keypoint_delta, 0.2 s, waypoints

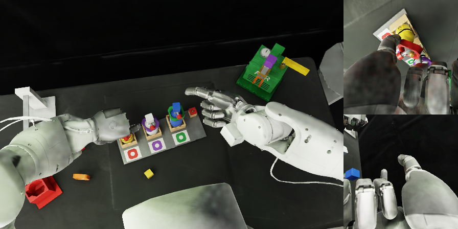R 46 760 324, -98 -5 17, -1 -95 -30, 38, tips -54 -71 200, -51 -117 200, -27 -76 100, -7 -79 93, 14 -82 84. L -152 926 271, 3 95 30, 85 -18 50, 51, tips -51 66 198, -50 129 198, -26 77 98, -6 78 94, 16 80 88. Camera 1028, 0 94 33, 100 0 0

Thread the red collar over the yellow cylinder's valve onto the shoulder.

R500500500500505501500496499t500500500i500501500l500500500 L489502508478509464558495506i500500500m500500500l500500500
